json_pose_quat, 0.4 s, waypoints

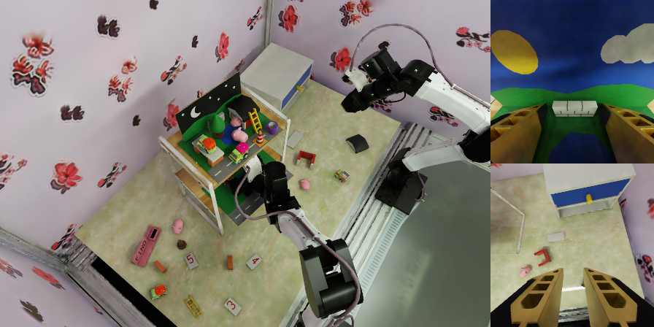R 267 -326 234, 55 -5 -83, -12 -99 -2, 25. L 431 69 184, 94 -15 -30, -16 -99 0, 74. Camera 119 448 1024, 31 -42 -86, -81 -59 0
{"right": {"position": [0.267, -0.326, 0.234], "rotation": [0.006, 0.955, -0.062, 0.289], "gripper": 0.025}, "left": {"position": [0.431, 0.069, 0.184], "rotation": [0.047, 0.804, -0.065, 0.590], "gripper": 0.074}}

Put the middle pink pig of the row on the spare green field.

{"right": {"position": [0.223, -0.247, 0.168], "rotation": [-0.002, 0.955, -0.223, 0.194], "gripper": 0.036}, "left": {"position": [0.370, 0.086, 0.191], "rotation": [0.042, 0.815, -0.081, 0.572]}}
